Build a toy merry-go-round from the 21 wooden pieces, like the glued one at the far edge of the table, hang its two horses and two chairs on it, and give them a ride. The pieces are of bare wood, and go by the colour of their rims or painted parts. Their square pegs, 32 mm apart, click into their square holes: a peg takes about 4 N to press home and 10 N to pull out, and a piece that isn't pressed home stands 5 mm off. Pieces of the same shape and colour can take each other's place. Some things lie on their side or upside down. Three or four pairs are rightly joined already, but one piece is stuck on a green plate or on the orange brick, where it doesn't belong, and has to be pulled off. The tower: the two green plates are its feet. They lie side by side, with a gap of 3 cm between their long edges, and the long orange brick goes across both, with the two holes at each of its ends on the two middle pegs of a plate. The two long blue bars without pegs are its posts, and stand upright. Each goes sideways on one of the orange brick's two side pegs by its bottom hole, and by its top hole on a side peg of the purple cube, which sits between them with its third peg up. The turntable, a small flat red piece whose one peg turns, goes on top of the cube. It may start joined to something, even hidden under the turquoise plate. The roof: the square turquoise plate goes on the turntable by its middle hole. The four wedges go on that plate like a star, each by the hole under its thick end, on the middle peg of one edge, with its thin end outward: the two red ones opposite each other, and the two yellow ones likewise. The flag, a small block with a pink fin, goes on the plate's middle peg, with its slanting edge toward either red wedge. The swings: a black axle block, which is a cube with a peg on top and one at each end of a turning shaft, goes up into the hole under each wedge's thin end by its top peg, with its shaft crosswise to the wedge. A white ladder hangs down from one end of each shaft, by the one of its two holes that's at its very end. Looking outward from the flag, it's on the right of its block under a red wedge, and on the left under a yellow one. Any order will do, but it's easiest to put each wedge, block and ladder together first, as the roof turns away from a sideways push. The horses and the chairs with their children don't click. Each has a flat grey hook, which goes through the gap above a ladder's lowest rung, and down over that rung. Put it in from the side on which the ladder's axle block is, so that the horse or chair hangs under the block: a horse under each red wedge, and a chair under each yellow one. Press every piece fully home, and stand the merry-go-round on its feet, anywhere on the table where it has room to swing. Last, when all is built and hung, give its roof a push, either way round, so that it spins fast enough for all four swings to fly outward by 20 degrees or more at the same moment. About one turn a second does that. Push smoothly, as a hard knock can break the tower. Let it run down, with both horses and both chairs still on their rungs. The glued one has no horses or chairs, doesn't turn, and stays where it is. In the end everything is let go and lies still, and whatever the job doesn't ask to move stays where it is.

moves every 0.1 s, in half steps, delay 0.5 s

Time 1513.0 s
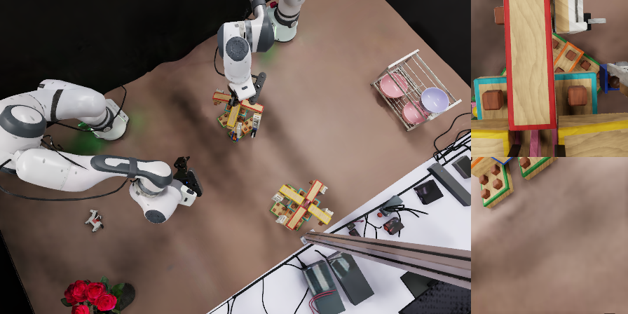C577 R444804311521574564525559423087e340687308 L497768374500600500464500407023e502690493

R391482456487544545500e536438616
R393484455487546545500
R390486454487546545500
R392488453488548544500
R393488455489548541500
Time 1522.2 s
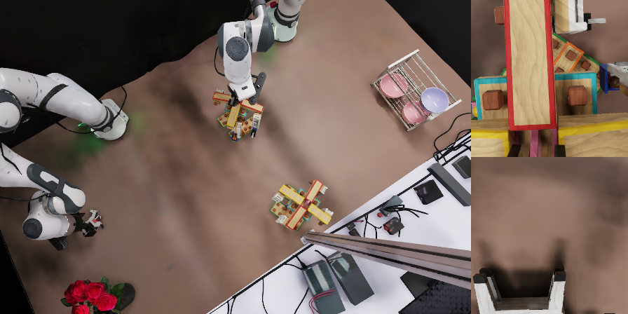C577 R326829249502600506426497568087e319677324 L497768374500600500464500407023e502690493

R508530480
R507530483
R508530485
R507524492
R504516496
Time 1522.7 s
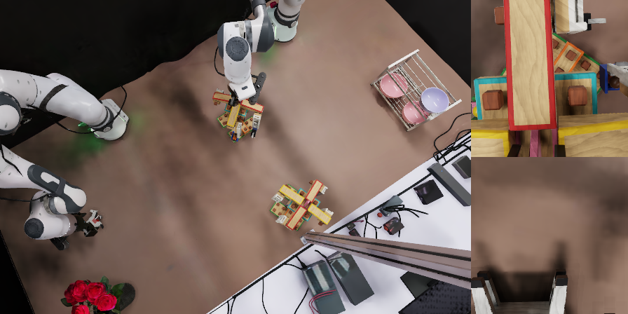C577 R326831249502600506426498568087e318678322 L497768374500600500464500407023e502690493

R502506499
hold
R499492503
R499490503
R499490503
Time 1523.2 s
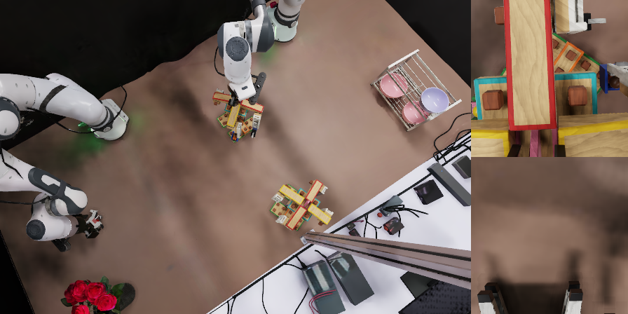C577 R327835247504600505427500568087e317680320 L497768374500600500464500407023e502690493

R498490505
R498490505
R498490505
R498492505
R498492505
R499494507
R502496508
R503498510
R502500508
R502500504
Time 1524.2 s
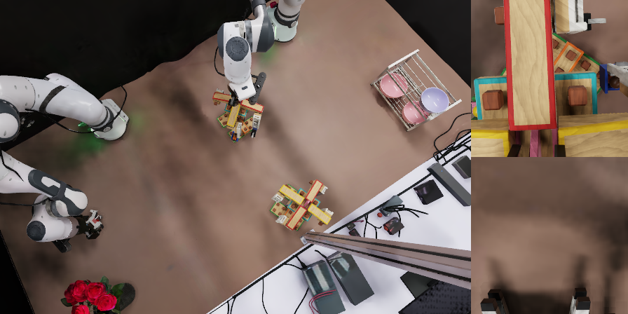C577 R327835246505600505427500568087e316682319 L497768374500600500464500407023e502690493

hold
hold
hold
R501500497500500500460
R499500498500500500460
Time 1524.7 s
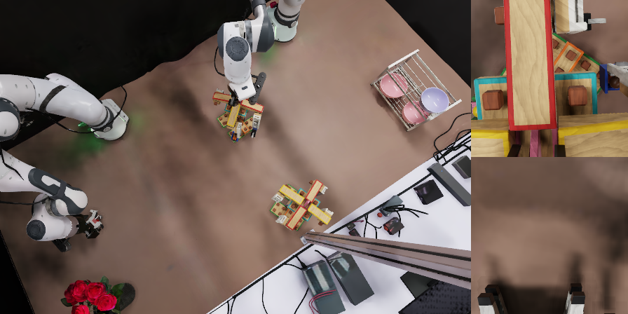C577 R327835247504600505426500568087e316681319 L497768374500600500464500407023e502690493

R499500498500500500460
R499500498500500500460
R499502498500500500460
R499502498500500500460
R499502498500500500460
hold
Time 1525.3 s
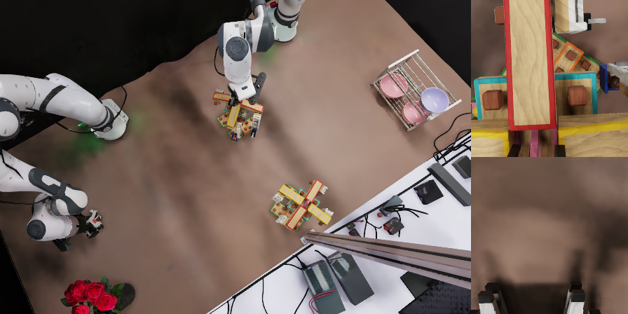C577 R327835247504600505426500568065e316681319 L497768374500600500464500407023e502690493

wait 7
L502480499
L502460499
L502440499
L498420492
L509414491495496503500
L520418495495494503500
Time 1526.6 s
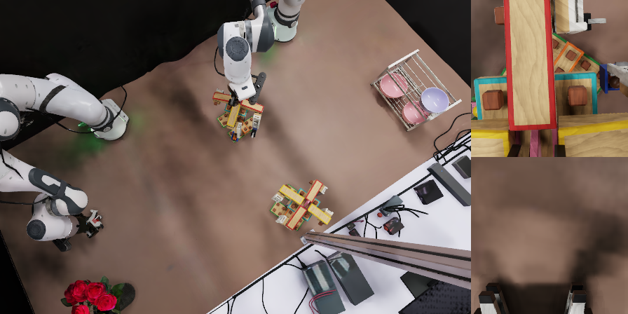C577 R327835247504600505426500568060e316681319 L497768374500600500464500407023e502690493

L545436500495492503500
L563452504496492504500
L576468509496492504500
L585482513496494504500
L589492516496496504500
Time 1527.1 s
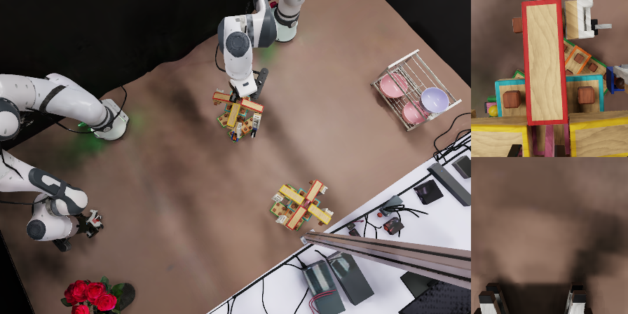C577 R327835247504600505426500568060e316681319 L500760376502600503463503407023e503689493

L588496514493496504500
L586498511492496502500
L587500508490496503500
L588500505489496501500
L589500503489498501500
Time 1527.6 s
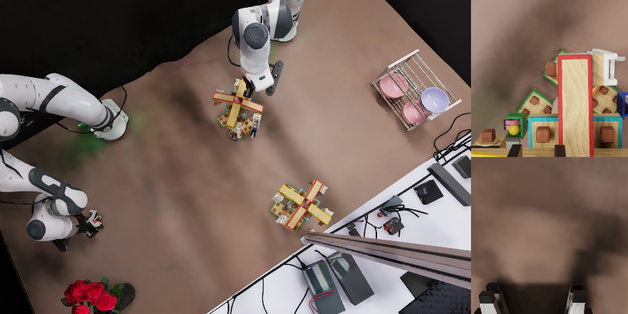C577 R327835247504600505426500568060e316681319 L513754378501600504468504405023e506685495

L590498502489498501500e520482513
L590498502489496501500e523480511
L590498502489496501500
L589498500490496503500
L589498500488496504500
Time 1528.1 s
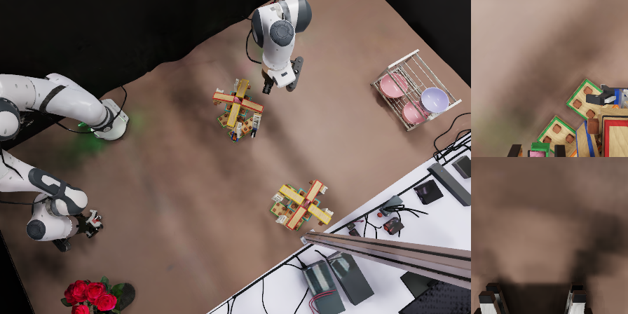C577 R326835247504600505426500568060e316681319 L531757383501600505470505405023e508683497

L591498499487496502500
L595496497489496501500
L597496496489496501500
L600496495488496499500
L602496494488496499500
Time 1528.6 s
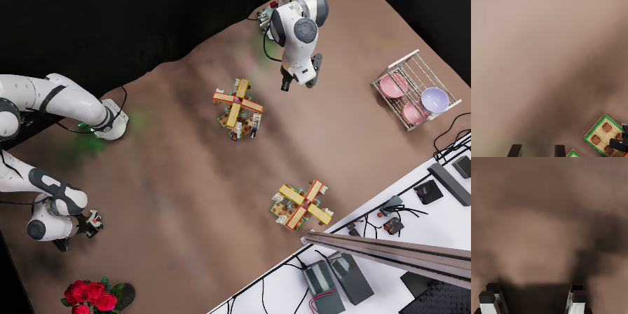C577 R327835247504600505426500568060e316681319 L548759387501600505473505404023e511681497

L604496493490496498500
L604496493490496498500e538478481
L604496493490494498500e541476479
L601494492489494501500
L574492487489496501500
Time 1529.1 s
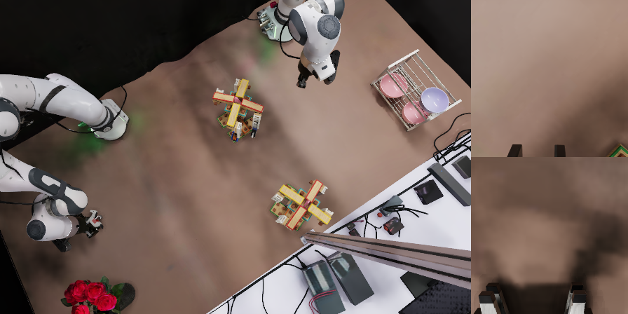C577 R327835247504600505426500568060e316681319 L565762392500600505475505403023e514679496

L569490486489498501500
L563490482488498499500
L561488483489498496500
L554486482489498496500
L549486482489498496500
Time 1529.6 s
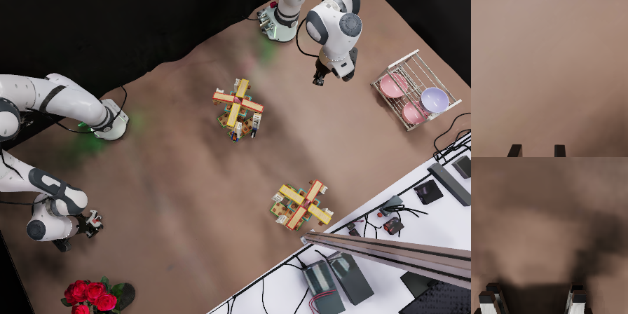C577 R327835247504600505426500568060e316681319 L582764396500600505478505403023e519676493

L547484481489498496500
L544484480489498496500
L542484481489496496500
L537484479489498496500
L537484479489498496500
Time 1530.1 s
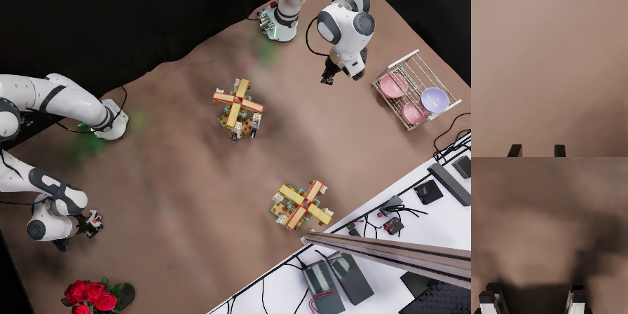C577 R327835247504600505426500568060e316681319 L590765397498600505478504402023e524674490

L538484481491498496500
L537484479491498496500
L532484479489498496500
L528484475489498496500
L523482475489498496500
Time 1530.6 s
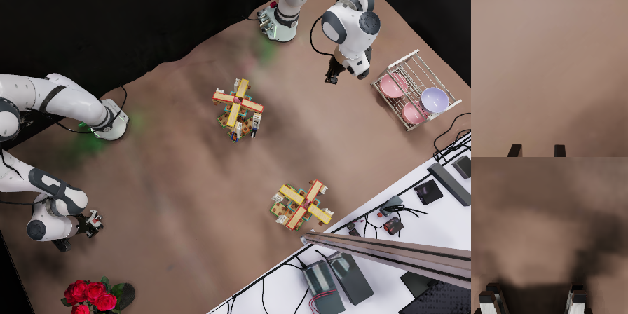C577 R327835247504600505426500568060e316681319 L594766398498600505479504402023e525673489

L521482476489498496500
L521482476489498496500
L521482476489498496500
L519484479492498497500
L510486484495500498500
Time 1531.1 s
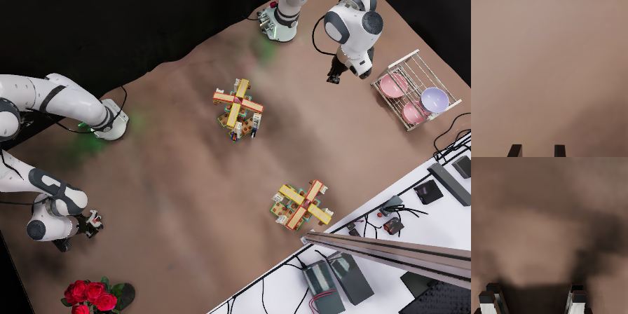C577 R327835247504600505426500568060e316681319 L596766398498600505480504402023e526673489

L503490487
L498494492
L496498496
L496500497
L497502499
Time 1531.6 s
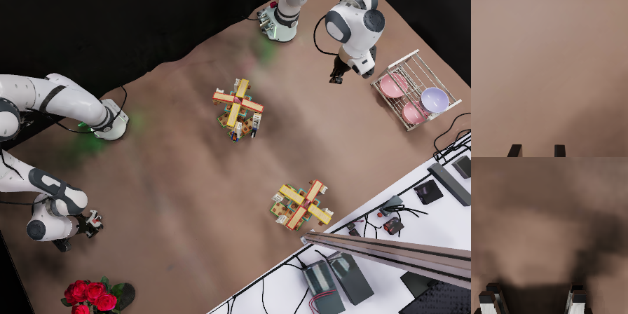C577 R327835247504600505426500568060e316681319 L599765397500600502480502402023e527673489

L497502499
L497502499
hold
hold
hold
Re529496495
Re557492489
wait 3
R502502504497500495490
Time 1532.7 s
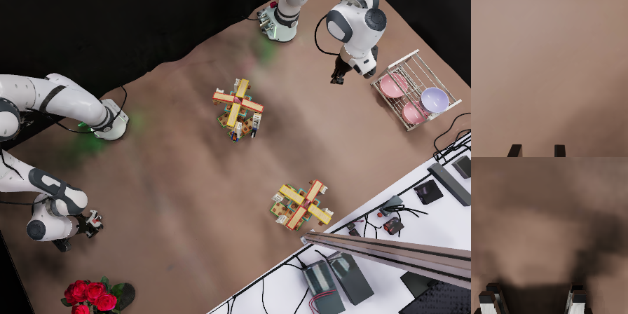C577 R327835247504600505426499568060e317681319 L599764395500600501480501402023e527672488

R502502504497500495490
R502502504497500495490
R502502504497500495490
R502502504497500495490
R502482504497500495490 L488490490494508501525
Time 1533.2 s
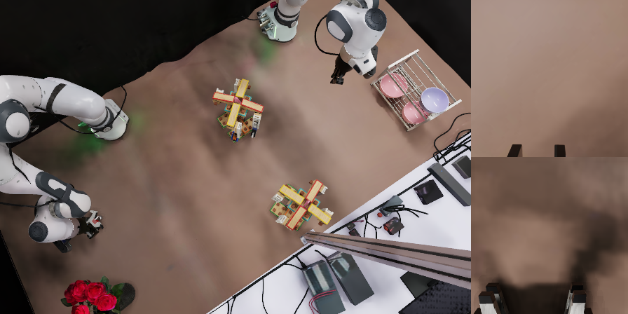C577 R327835247501600506426497568060e324680318 L599764395500600501480501402023e527672488

R502464504497500495490 L477480480490516503525
R504444504499496494490 L461466466482530504523
R506426508499490494490 L449454456478538504510
R514408515502482495490 L442446451473544504500
R521398523503474496490 L438444448471546505500
R533392535505464497490 L438446448471548505500
R542390544507458496490 L440448447472548507500
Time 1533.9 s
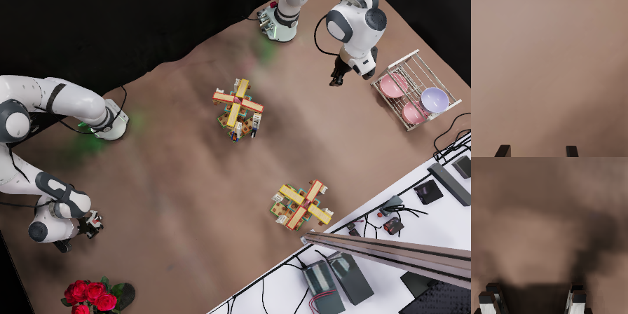C577 R327835246502600506427497568060e324679318 L597763393498600498475498403043e527672489

R552392555510454497490 L440450447472548507500
R555394562510452497490 L439450445471548510500
R540416554505464497490 L455464460479536508500e545478522
R541422555504464498490 L454464458480536510500e552476519
R542424562504462498490 L452462453479538511500
